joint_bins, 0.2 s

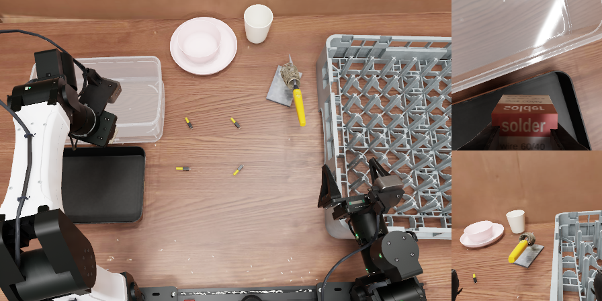R joints 16 1 1 -4 7 9, 242 -201 207, 99 16 -4, 15 -98 -14, 93. L joints 11 98 81 -63 7 30, 351 297 160, 20 -9 -97, -34 -94 2, 29. Camera 33 42 910, 34 0 -94, -2 -100 0

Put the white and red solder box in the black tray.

128 128 128 128 128 128 253 142 102 89 139 131 141 51
